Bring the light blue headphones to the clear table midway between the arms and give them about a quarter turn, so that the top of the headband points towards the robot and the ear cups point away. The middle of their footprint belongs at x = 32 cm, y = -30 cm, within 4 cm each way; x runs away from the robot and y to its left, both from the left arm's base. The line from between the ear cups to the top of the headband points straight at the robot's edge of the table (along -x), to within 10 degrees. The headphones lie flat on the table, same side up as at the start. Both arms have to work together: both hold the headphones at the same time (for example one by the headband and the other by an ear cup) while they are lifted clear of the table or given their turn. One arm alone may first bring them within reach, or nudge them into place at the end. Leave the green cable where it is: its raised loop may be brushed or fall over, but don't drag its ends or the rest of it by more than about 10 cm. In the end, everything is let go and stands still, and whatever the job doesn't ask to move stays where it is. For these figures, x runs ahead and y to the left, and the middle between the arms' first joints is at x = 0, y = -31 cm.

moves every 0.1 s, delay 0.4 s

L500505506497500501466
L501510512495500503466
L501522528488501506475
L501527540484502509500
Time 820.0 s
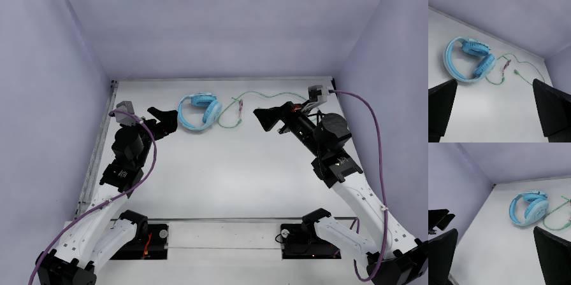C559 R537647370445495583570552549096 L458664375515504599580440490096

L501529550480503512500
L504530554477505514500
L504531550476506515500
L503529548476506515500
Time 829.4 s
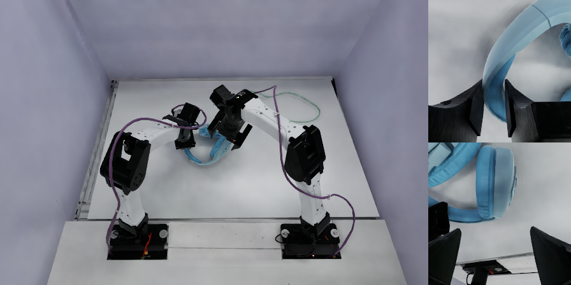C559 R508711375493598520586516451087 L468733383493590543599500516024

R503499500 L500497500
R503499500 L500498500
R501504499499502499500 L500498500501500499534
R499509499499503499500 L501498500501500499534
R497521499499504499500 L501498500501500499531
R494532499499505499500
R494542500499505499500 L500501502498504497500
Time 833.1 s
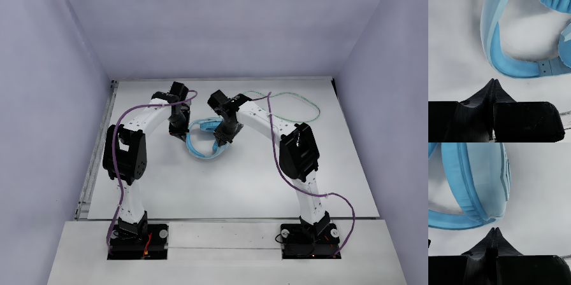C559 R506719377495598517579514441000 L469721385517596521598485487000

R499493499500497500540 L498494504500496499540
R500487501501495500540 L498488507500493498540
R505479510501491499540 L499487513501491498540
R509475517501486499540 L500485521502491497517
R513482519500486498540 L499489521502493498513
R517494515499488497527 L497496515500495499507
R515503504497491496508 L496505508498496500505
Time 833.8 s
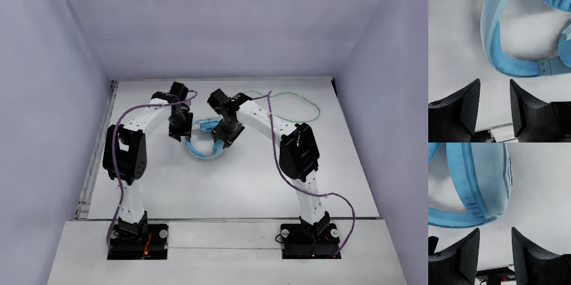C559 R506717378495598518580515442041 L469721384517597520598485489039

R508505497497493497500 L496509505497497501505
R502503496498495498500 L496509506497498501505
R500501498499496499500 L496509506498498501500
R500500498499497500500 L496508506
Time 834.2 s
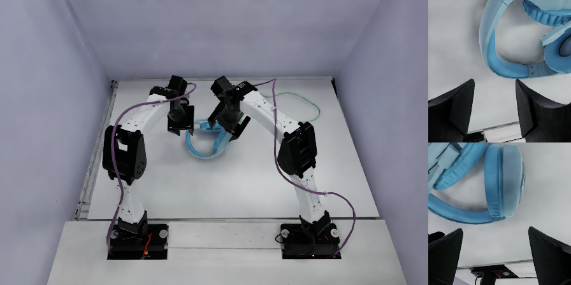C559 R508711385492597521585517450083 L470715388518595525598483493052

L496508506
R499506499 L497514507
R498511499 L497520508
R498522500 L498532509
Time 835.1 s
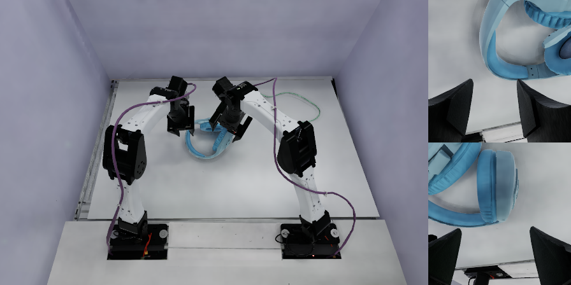C559 R510714385494598519587515453086 L470718389518595525598483495055

R495528505 L500522510
R496522504 L500517508
R497514503 L499516505
R498510502 L498516504
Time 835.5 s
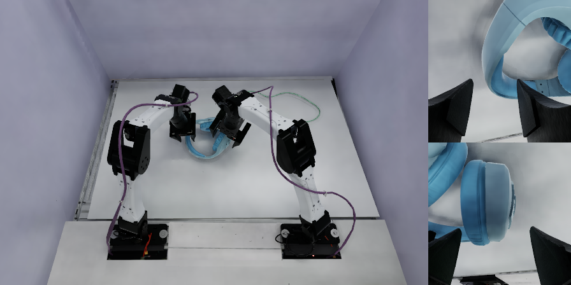C559 R510724385495598517587513453086 L470729389517596522599483495055

R499508500500498500460 L498516503498499501460
R500508498499498500460 L498516502498499501460
R501508498499498499460 L498516502498499501460
R500508498499498500460 L499516502498500500477
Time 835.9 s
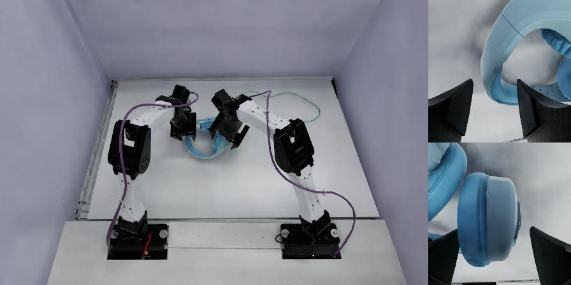C559 R509729386493598519587515453086 L471730391518595524598483495055

R499508498499498500460 L499516502498500500477
R499508498499498500460 L499516502498500500478
R499504498 L499513502
R499501498 L499509502
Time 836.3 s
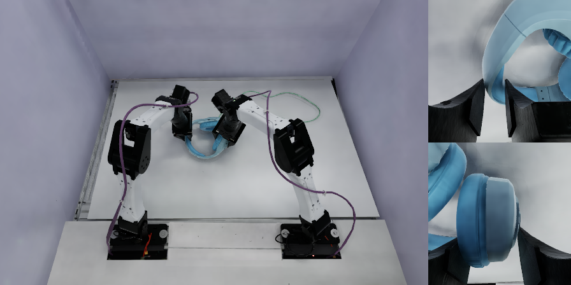C559 R509729386494598519587515453054 L470730391517595525599484496024

R499489498 L499497502
R499477498 L499485502
R499466498 L499473502
R499456499 L499463503
R499464499 L499471503
R499476498 L498481501
R498486497 L497491499
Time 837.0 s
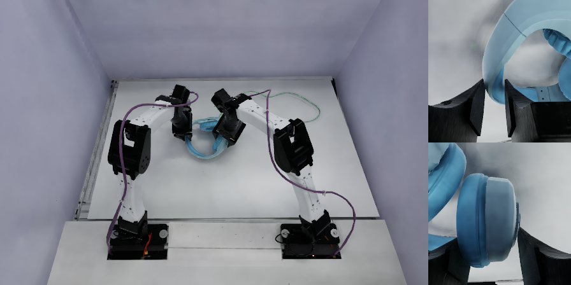C559 R509727386495598518587513453053 L470729391517596524599484496024

R497489498500498502490 L497493499
R496489499500498503490 L497493501
R496489500501498503490 L497493502
R496489500501498503490 L497493502
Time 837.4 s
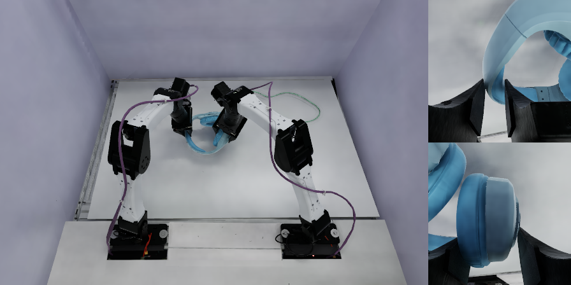C559 R510720387496598518587512453053 L471722392517596523598483497024

R496489500501498503490 L497493503
R495489500501498503490 L497493503
R495489500501498503490 L497493503
R496489501502498503490 L497493504
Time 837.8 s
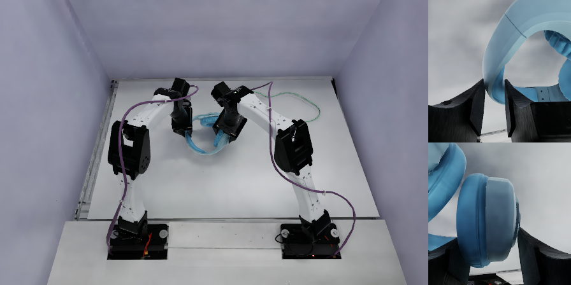C559 R510720386496598517587511453053 L471722391517596522598483497023

R496489501502498503490 L497493504
R496489501502498503490 L498494504
R496489501502498502490 L498494504
R496489502502498502490 L498495505
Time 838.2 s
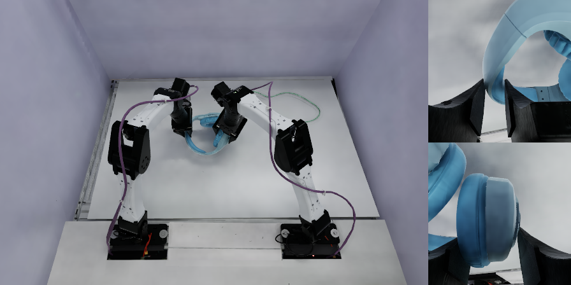C559 R510720386496599517587511453053 L471722391517596522599483497023

R496490502502498502490 L498495505
R497490502502498502490 L498495505
R497491502502498502490 L498495505
R497491502502498502490 L498496505
R497491502502498502490 L498496504
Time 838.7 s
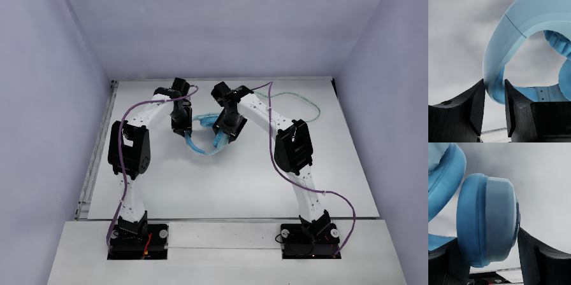C559 R509720386496599516587512453053 L471721390517596521599483497023

R497491502502498502490 L498496504
R497491502502498502490 L498496504
R497491502502498502490 L498496504
R497491501502498502490 L498496504
R497492501502498502490 L498497504
R497494501 L498498503
R498494501 L498498502
R498494501 L498498502
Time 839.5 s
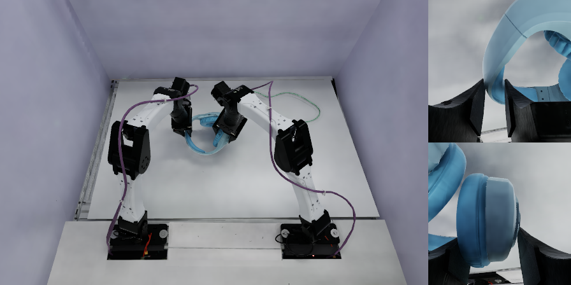C559 R510719386496598517587512453053 L471721391517596522599483497023

R500494501501496502490 L499498498501498500490
R501494500501493502490 L501498494501495500490
R505494499501485502490 L504499484501487500490
R508495497501478502490 L508500474501480500490
R512495496500473501490 L513500467501475500490
R516496496500471501490 L516501466501473500490
R517496497501471501490 L520502467502472500490
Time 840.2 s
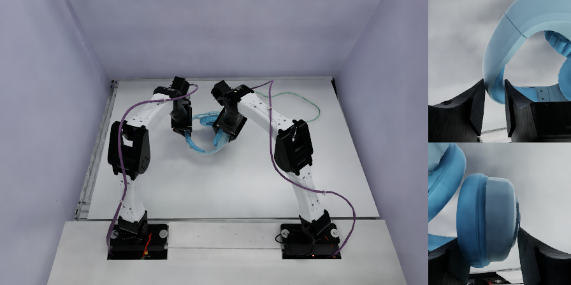C559 R509719386495598517588512454053 L471720390517596522599483499023

R517496496501470501490 L522503466501471500490
R516496495501470501490 L523503465501471500490
R514495494501470501490 L524503464501470499490
R512497493500469500490 L524505464500470499490
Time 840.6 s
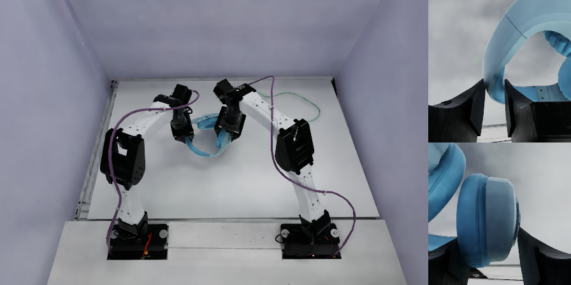C559 R511719386490598515596514476053 L472719381510596526597484521023

R510498492500469501490 L524506464500469499490
R508503493500469501490 L524511466500469499490
R505509493499468501490 L523517466500468500490
R503518492499468502490 L522525467500468500490
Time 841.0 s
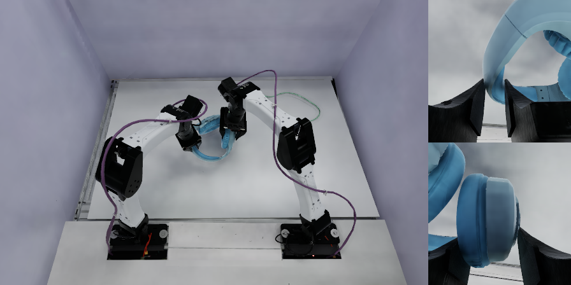C559 R515719387486598512599514502053 L479719372502596529588485545023

R501527491497469502490 L520533467499468501490
R498530490496474503490 L513535472498473502490
R496531490495479503490 L508535478497478503490
R495530492496486503490 L500534486497485504490
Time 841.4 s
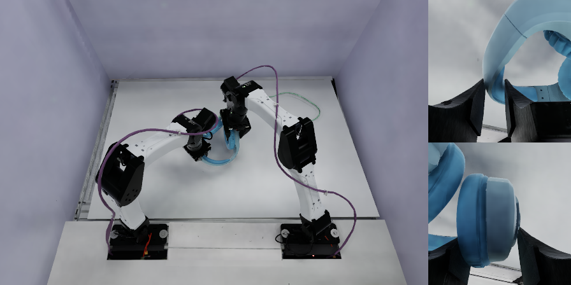C559 R519719387485598510595512528053 L488720363496595530573483566023

R495528492496490503490 L495533490497490505490
R496526491495494503490 L493530492498493505490
R497524490495495502490 L492528493498496505490
R498522489494496501490 L492526493498497506490
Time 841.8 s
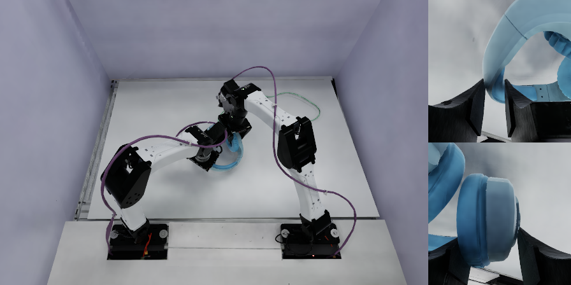C559 R520723387483598507587511548053 L495725357492595529557481580023

R498521488494497501490 L492525492498498506490
R498519487494497501535 L492523492498498506534
R499518487493498501535 L492522492498498506534
R499517487493498501532 L492520492498498506532
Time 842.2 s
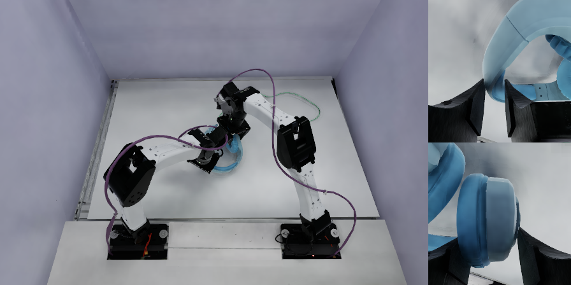C559 R519727388481598508585512552053 L495728357491595528552480583023

R501516488494500499500 L492519492498498506505
R502517489494500498500 L492519492498498506500
R502517489495501498500 L492519492497498506500
R502517489495501498500 L492519492497498506500
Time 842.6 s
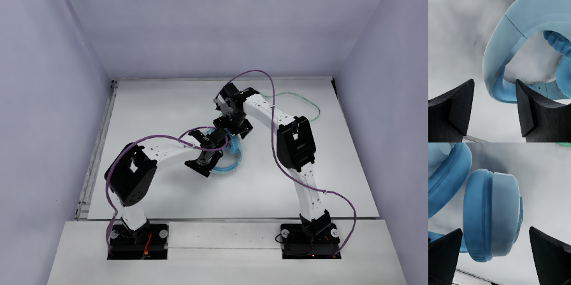C559 R518728387479598507583514554086 L495729357491595528552480583053

R504510489495501498500 L493512490497498506500
R506502489495501498500 L493504488498498506500
R512484488495501498500 L492484483498498506500
R517467486495501498500 L491465479498498505500
R525451484496501499500 L483447479499498504500
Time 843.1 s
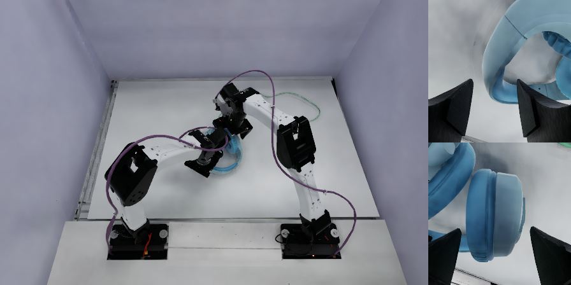C559 R518728387479598506583515555087 L495730357491595528552480583055

R531441481497501500500 L474438480500498503500
R542442475497502500500 L456448480499498504500
R547448471497502499500 L444462481497498506500
R538468472496501499500 L449482485496498508500
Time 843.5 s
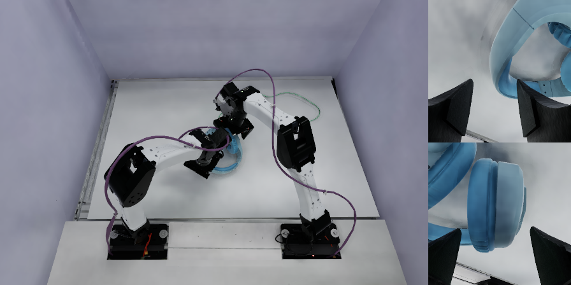C559 R519724386480598503582515555087 L495725354489596527553483583055

R528489473494501498500 L462496487495499508500
R517504478492500497500 L476508487494501508500
R513511482492501497500 L481512489495502507500
R512509484493501498500 L481510491495501506500
